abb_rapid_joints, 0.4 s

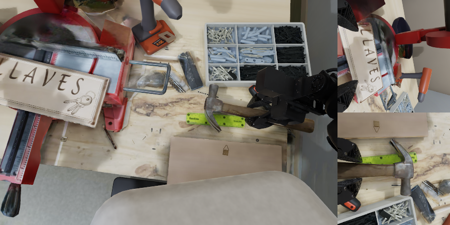R joints -46 -60 58 -128 -18 58 53, 373 -159 45, 4 39 -92, 100 -10 1, 31. L joints 25 25 72 -152 -4 76 -95, 266 444 262, 75 -32 -59, -38 -92 2, 92. Camera 154 32 776, 26 3 -97, 12 -99 0
T_ROB_R: MoveAbsJ [-45.6,-60.3,58.2,-127.6,-17.5,58.3,53.5], vmax, fine, tool0;
T_ROB_R: g_MoveTo 30.9;
T_ROB_L: MoveAbsJ [24.7,24.7,71.8,-151.7,-4.1,75.9,-95.3], vmax, fine, tool0;
T_ROB_L: g_MoveTo 92.4;

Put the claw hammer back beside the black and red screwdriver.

T_ROB_R: MoveAbsJ [-44.4,-59.7,59.1,-125.9,-16.7,56.7,52.4], vmax, fine, tool0;
T_ROB_R: g_MoveTo 0.0;
